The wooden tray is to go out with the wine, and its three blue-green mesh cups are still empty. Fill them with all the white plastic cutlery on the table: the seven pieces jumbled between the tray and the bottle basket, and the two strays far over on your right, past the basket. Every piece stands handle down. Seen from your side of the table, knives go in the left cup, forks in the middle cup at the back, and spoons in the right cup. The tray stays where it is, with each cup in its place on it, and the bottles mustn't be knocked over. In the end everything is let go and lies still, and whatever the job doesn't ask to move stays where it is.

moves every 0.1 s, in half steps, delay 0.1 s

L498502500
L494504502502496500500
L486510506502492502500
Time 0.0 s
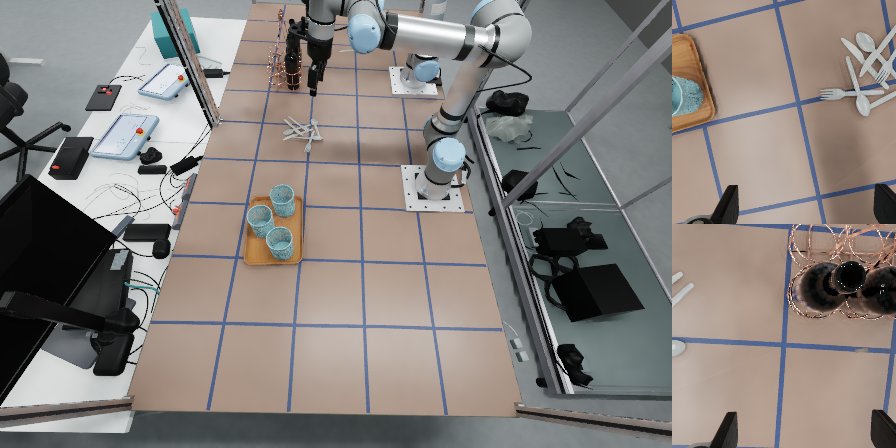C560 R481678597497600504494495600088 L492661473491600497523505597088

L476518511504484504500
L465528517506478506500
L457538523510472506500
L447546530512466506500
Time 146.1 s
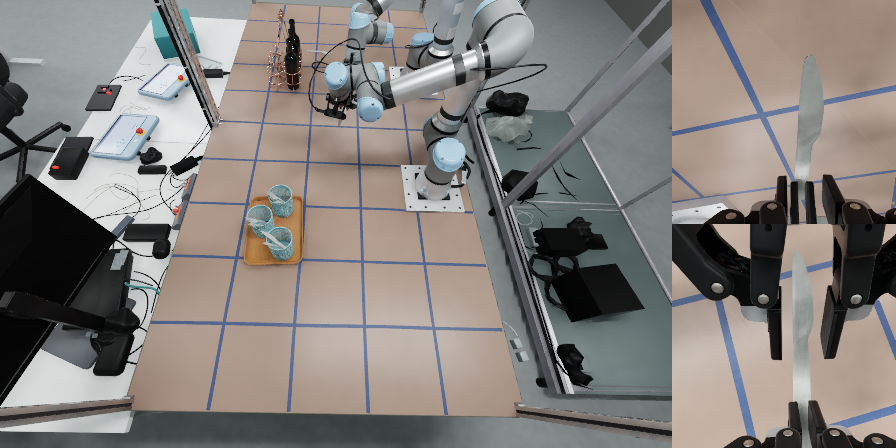C560 R524715522491594467404500528010 L521708512516582555404500528027

L504500504
hold
hold
hold
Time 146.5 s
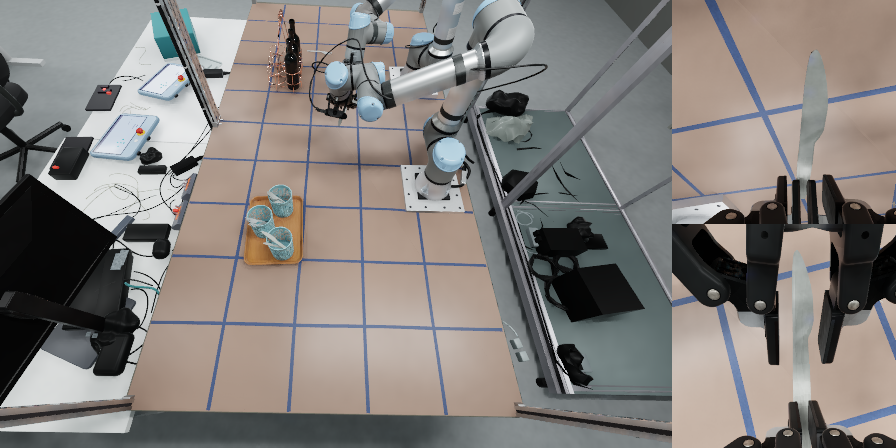C560 R524715522491594467404500528010 L521708512516582555404500528027

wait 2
L498506498
L496510496500502500500
L496514494
L494518494500504500500
L494518494
L494518494
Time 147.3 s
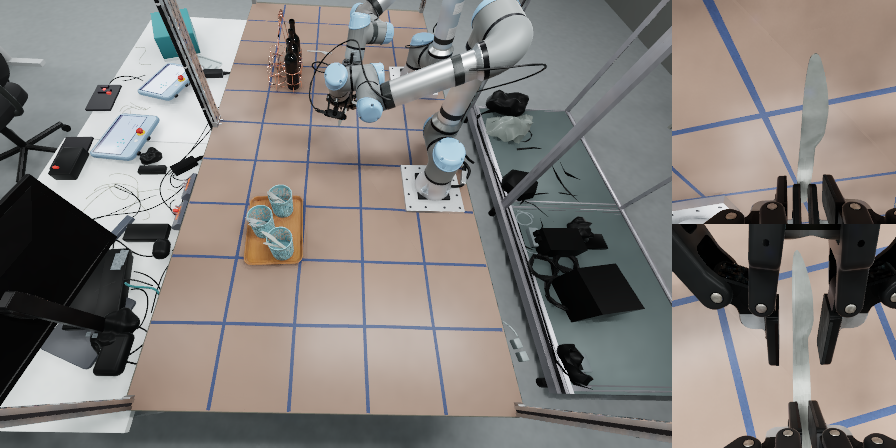C560 R524715522491594467404500528010 L521709512517582555404500529027

L496516494
L496514494
L498512494
L498512494
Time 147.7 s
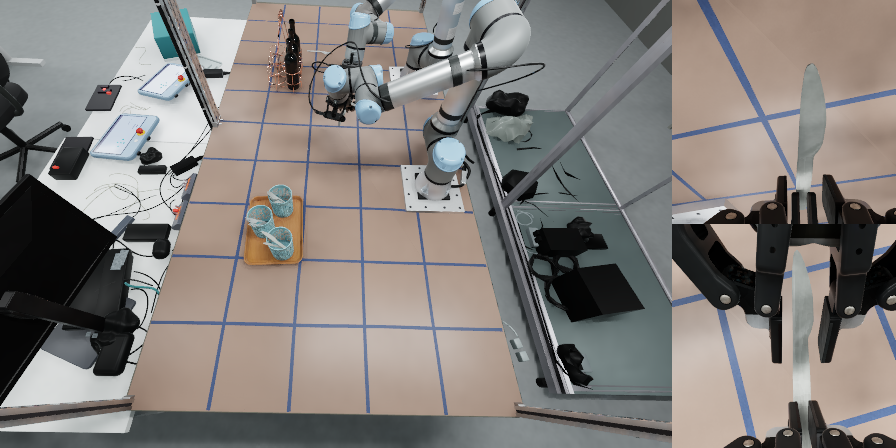C560 R524715522491594467404500528010 L520711512517582555404500529027

L498512496
L498512496
L498512496
L498512496
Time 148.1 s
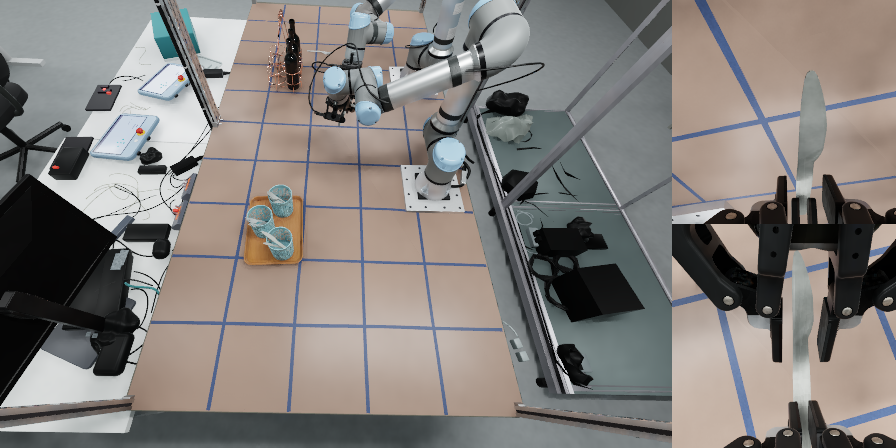C560 R524715522491594467404500528010 L520712512517582555404500529027

L498512496
L498512496
L498510496
L500510496
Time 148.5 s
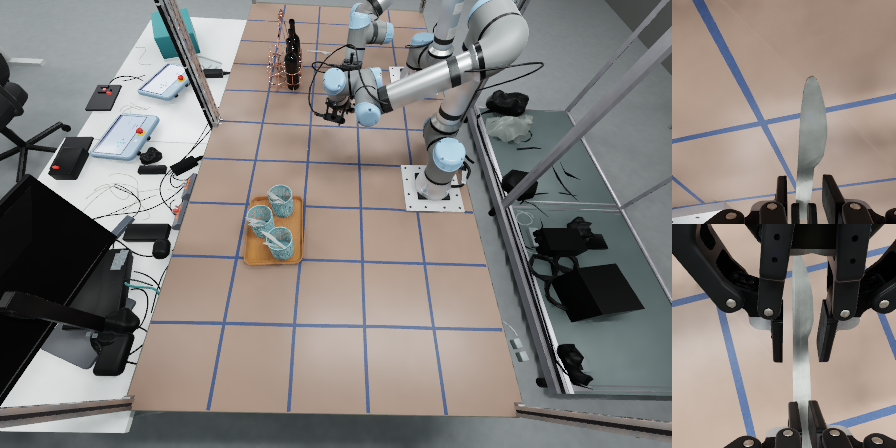C560 R524715522491594467404500528010 L520713511517582555404500529027

L500510496
L500510498
L498510498
L498508498
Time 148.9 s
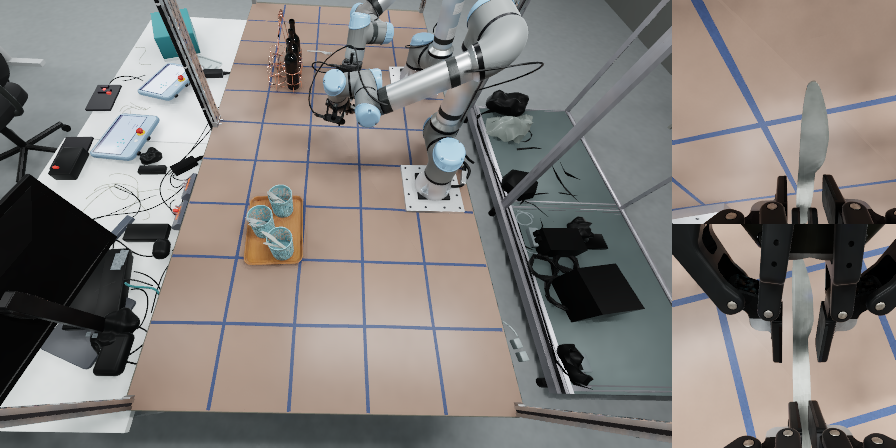C560 R524715522491594467404500528010 L520714511517582555404500529027

L498506498500502500473
L500506498500502500473
L500504498500502500473
L500504498
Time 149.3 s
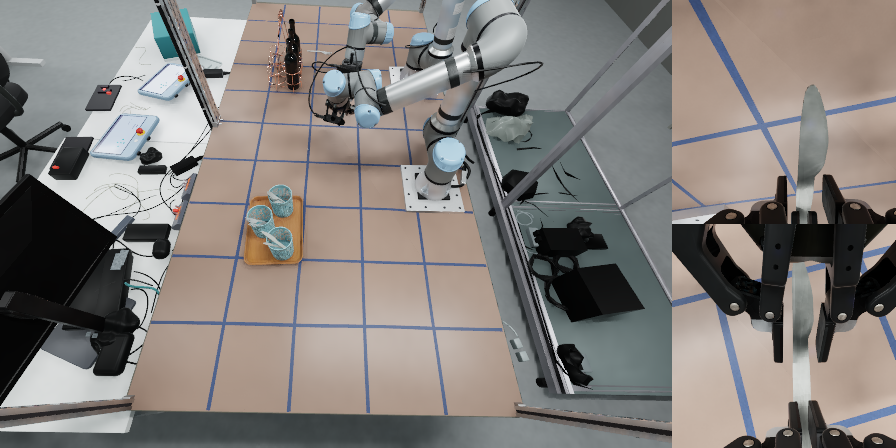C560 R524715522491594467404500528010 L520715511517582555405500530014

L500502498500500500486
L500502498500500500490
L500502498500498500490
L500500498500498500490
R498500500500500500515
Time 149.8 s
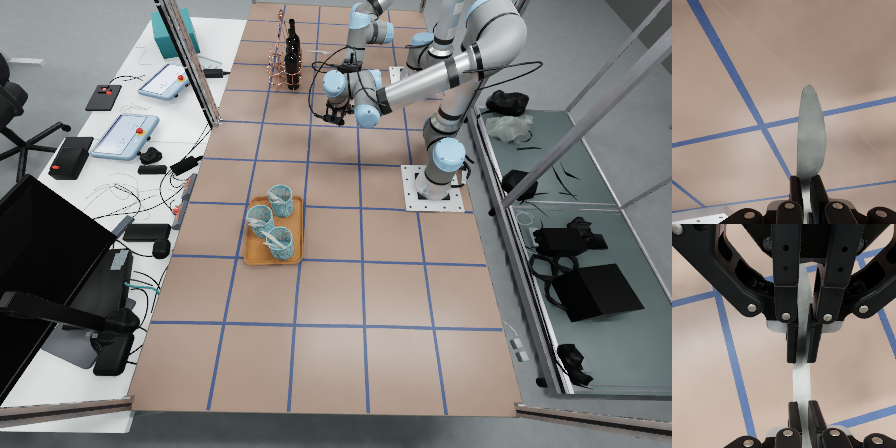C560 R524715522491594467404500528010 L520715511517582555405500530011

R498500500500500500515
R498500500500500500515
R498500500500500500515
R507482524500500500506
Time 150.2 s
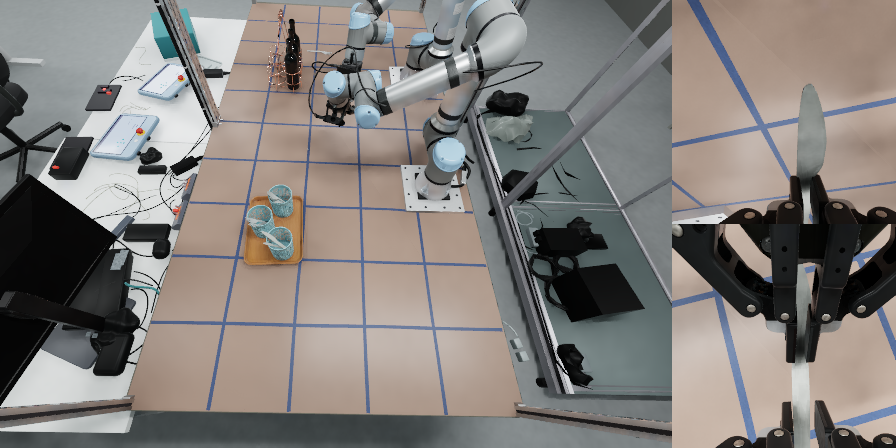C560 R524715522491594467404500528025 L520715511517582555405500530011

R514464548
R516466557500496500500
R516474559500492500500
R512486558500490500500
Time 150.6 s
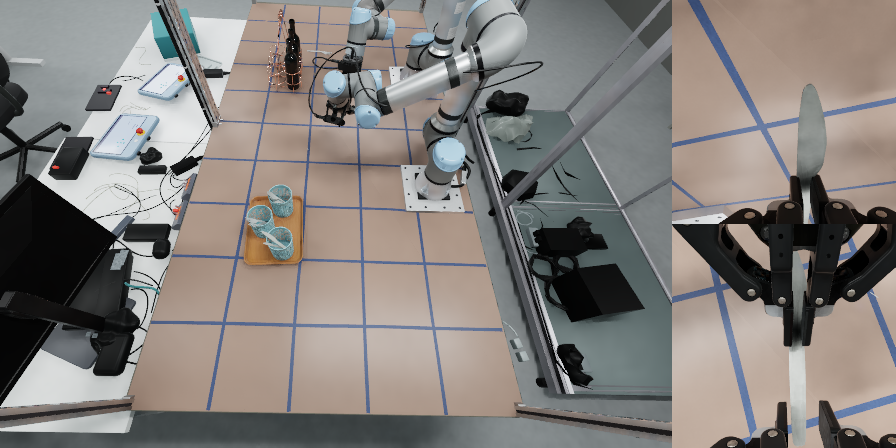C560 R525711527491594467404500527025 L520715511517582555404500529011

R508494554500486500500
R506500552500486500500
R506502550500486500500
R506502550500486500500
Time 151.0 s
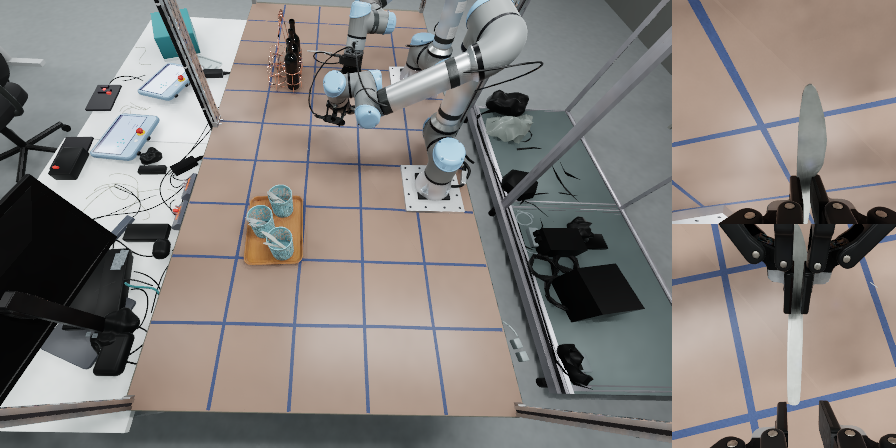C560 R525710533492594467402500522025 L520715511517582555404500529011

R506502546500486500500
R506502546500486500500
R506502546500486500500
R506502548500486500500
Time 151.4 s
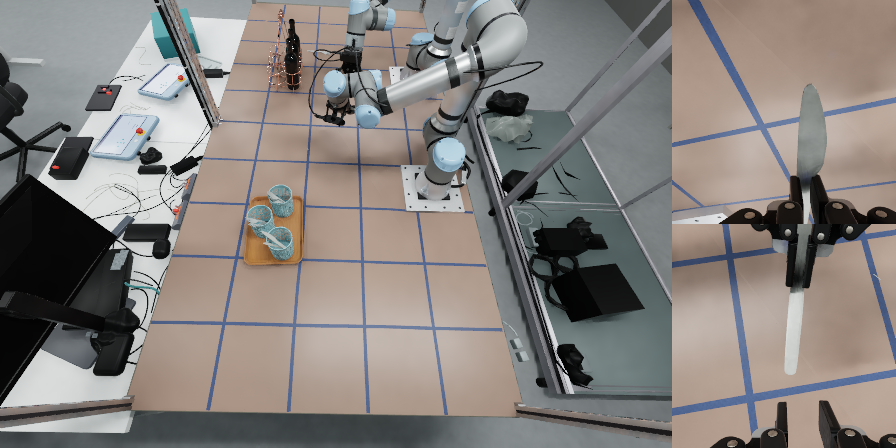C560 R526710539494594466401500516025 L520715511517582555404500529011

R506504550500486500500
R504504550500484500500
R504504550500484500500
R504502550500484498500
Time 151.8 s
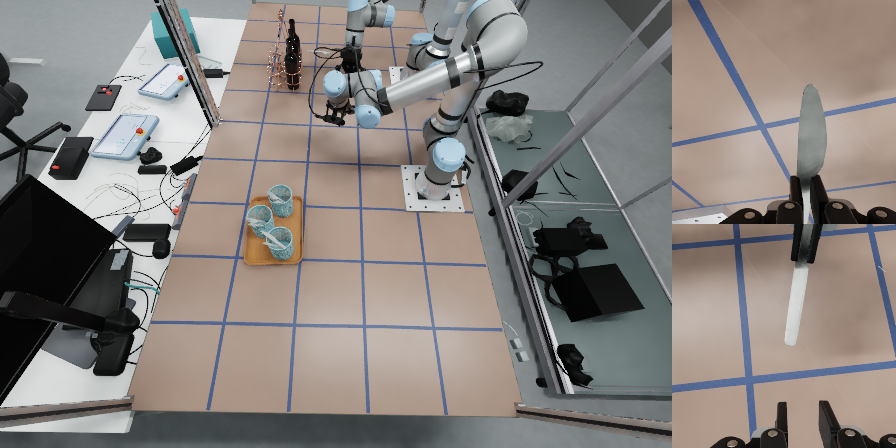C560 R526710545496594466401499510025 L520715511517582555404500529010

R506502546500486498500
R506502546500486498500
R504502546500486500500
R504502546500486500500
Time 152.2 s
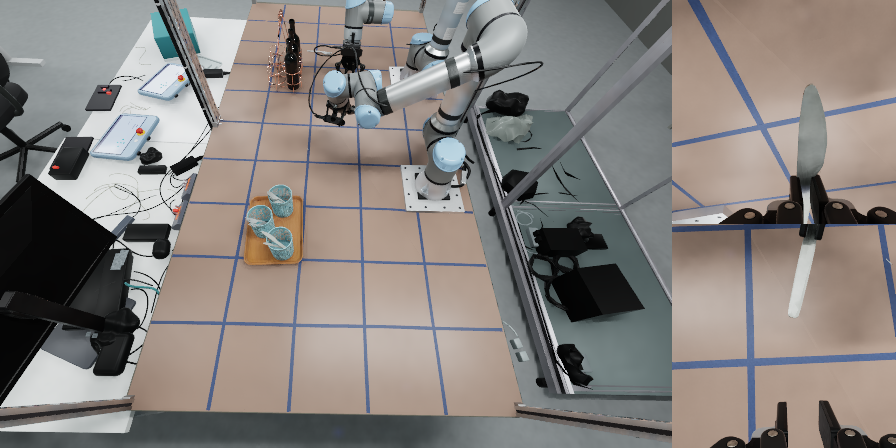C560 R526711550499594466400500504025 L520715511517582555404500529010

R504502548500486500500
R504502548500486500500
R504502550500486500500
R504502550500484500500
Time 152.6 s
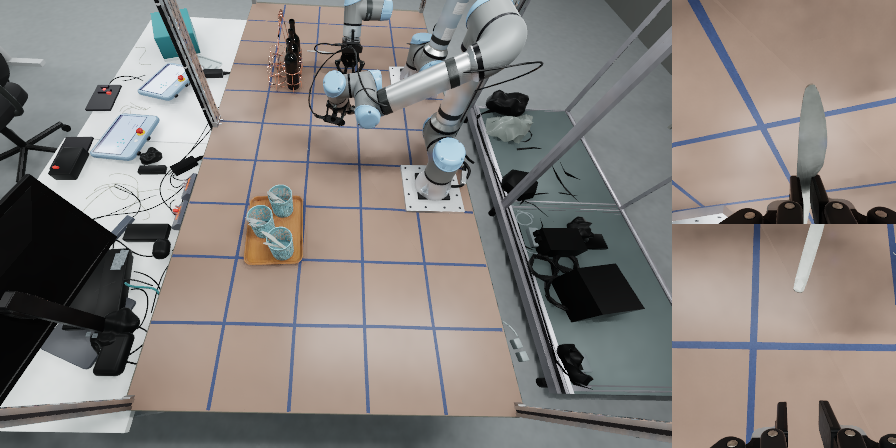C560 R526711556500594466400500498025 L520715511517582555404500529010

R504502546500486500500
R504502546500486500500
R504502546500486500500
R504502546500486500500
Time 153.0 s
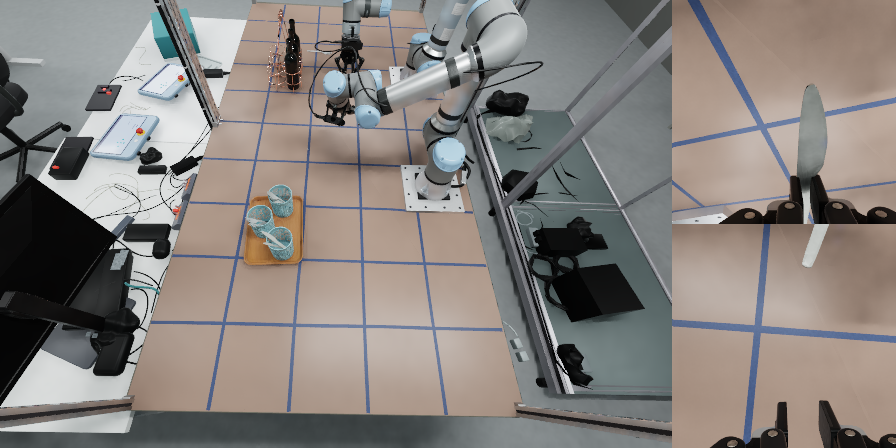C560 R527711562502594466400500492025 L520715511517582555404500529010

R502502548500486500500
R502502548500486498500
R502502550500484498500
R502502550500484498500
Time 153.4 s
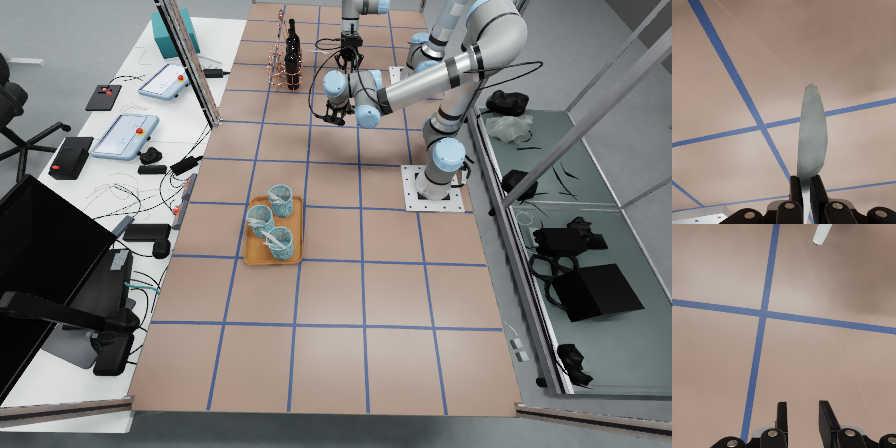C560 R527711568505594466401500486025 L520715511517582555404500529010

R502500546500486500500
R500500546500486500500
R500498546500486500500
R500498546500486500500
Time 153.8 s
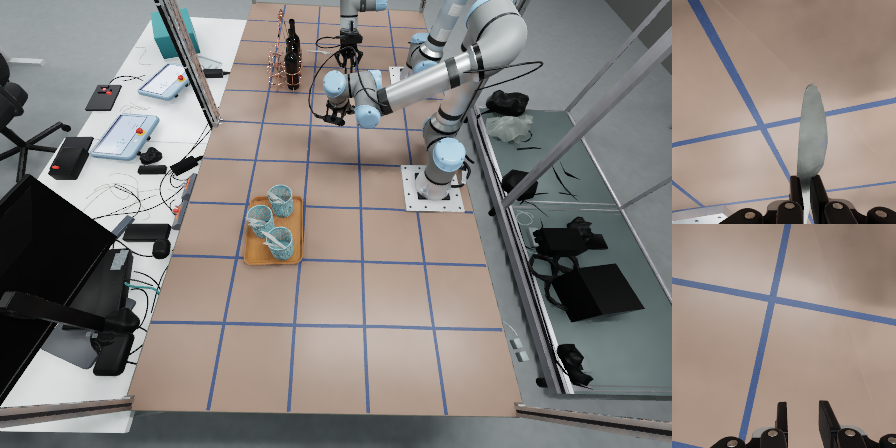C560 R527711573507594467402500480025 L520715511517582555404500529010

R500498548500486500500
R500500548500486500500
R500500550500486500500
R498500550500484500500
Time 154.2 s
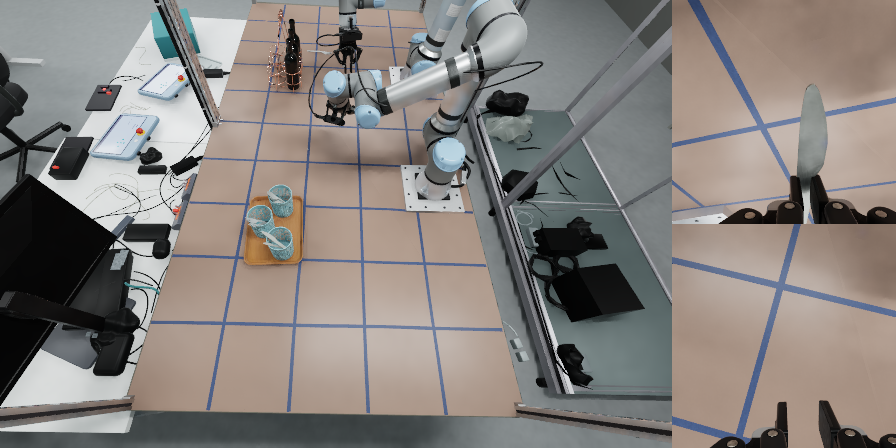C560 R527711579509594467403500475025 L520715511517582555404500529010

R500500546500486500500
R498500546500486500500
R498500546500486500500
R498500548500486500500
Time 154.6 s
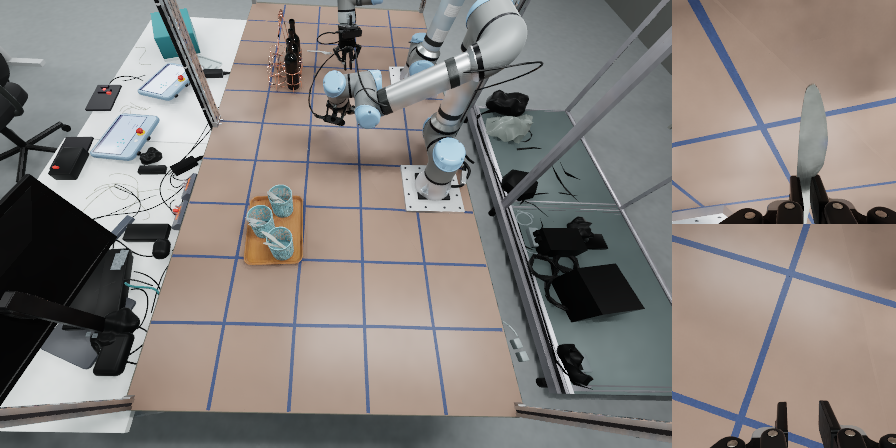C560 R526711585511594468405500469025 L520715511517582555404500529010

R498500548500486500500
R498500550500486500500
R498500550500484500500
R498500550500484500500
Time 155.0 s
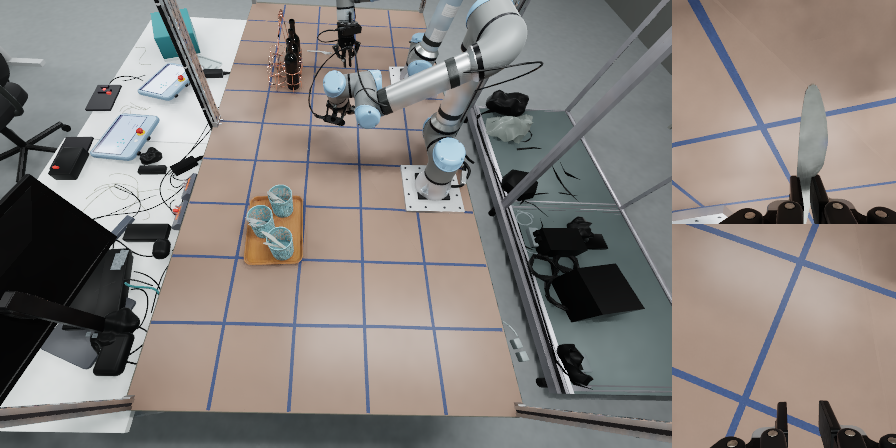C560 R526711591512594468407500463025 L520715511517582555404500529010

R498500546500486500500
R498500546500486500500
R498500546500486500500
R496500546500486500500
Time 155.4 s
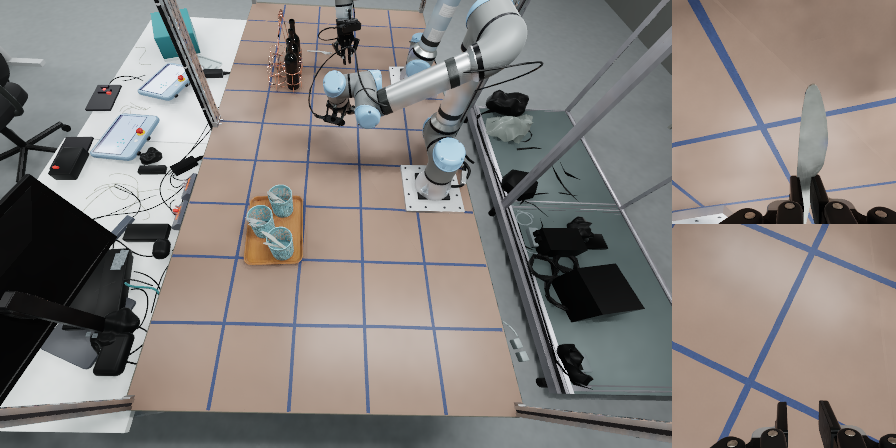C560 R526711596514594469409500458025 L520715511517582555404500529010

R496500548500486500500
R496500548500486500500
R496500550500484500500
R496500550500484498500
